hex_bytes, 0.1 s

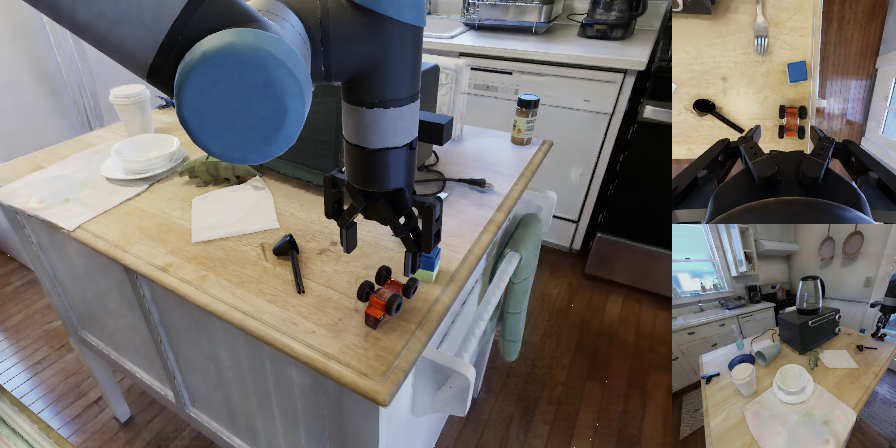R 41 327 425, 1 100 0, 81 -1 -58, 76. Camera 411, -2 55 84, 100 4 0

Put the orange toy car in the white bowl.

8017F67FB7FF7FA7F41AB
